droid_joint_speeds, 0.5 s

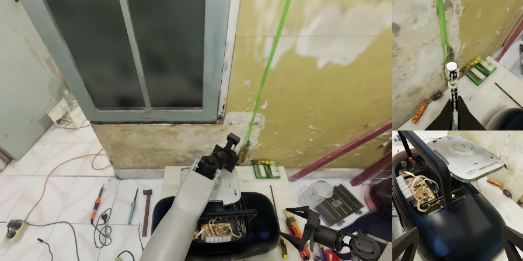R joints 20 -67 30 106 -33 15 19, 360 -251 306, 48 77 -43, 86 -51 6, 87. L joints 8 3 -26 -89 -3 35 19, 616 -88 360, 64 -57 -51, -66 -75 0, 5. Torso joints -585. Base. Camera 156 61 1035, 65 1 -76, 0 -100 -1

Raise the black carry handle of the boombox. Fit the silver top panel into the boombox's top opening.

[-0.02, 0.00, -0.01, -0.06, -0.14, 0.00, 0.12, 0.02, -0.07, -0.02, -0.03, -0.08, -0.02, 0.02, -0.05, 0.99, 0.000, 0.000, 0.000, 0.000]
